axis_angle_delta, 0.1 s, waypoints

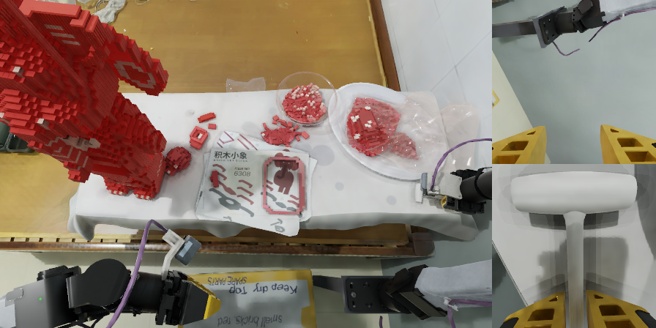R 225 -494 17, 3 2 -100, 98 -21 3, 10. L 5 72 196, -15 -93 -32, -14 -30 94, 35. Camera 61 15 747, 33 0 -94, 0 -100 0

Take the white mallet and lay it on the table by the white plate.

right position: -0.4 0.5 -0.1; rotation: 0.51 0.85 -0.12 1.5; gripper: 0.0
left position: -0.1 -0.1 0.0; rotation: -0.22 0.97 -0.12 0.5; gripper: 3.6
